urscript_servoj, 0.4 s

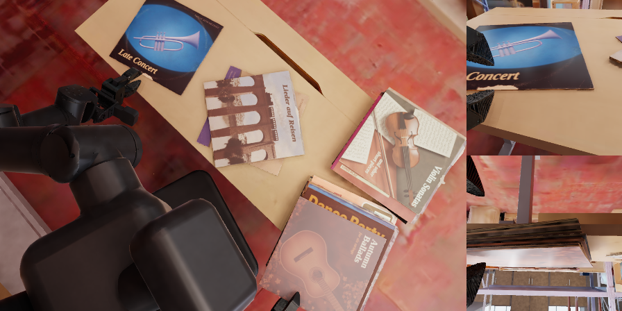R joints 25 -30 25 -59 70 -5 -52, 221 -295 22, 90 32 -29, 27 11 96, 83. L joints 55 31 15 -79 -35 -3 18, 90 602 47, 67 38 -63, -54 -32 -77, 33. Camera 160 29 1232, 7 14 -99, 88 -47 0
servoj([0.4287, -0.5311, 0.4319, -1.0274, 1.2151, -0.0890, -0.9069]) # right
rq_move(32) # right
servoj([0.9585, 0.5329, 0.2603, -1.3731, -0.6042, -0.0576, 0.3169]) # left
rq_move(165) # left

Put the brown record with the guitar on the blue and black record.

servoj([0.4871, -0.5524, 0.4129, -1.0798, 1.2100, -0.0809, -0.9797]) # right
rq_move(166) # right
servoj([1.0889, 0.5327, 0.2321, -1.3770, -0.7709, -0.2241, 0.6607]) # left
rq_move(164) # left
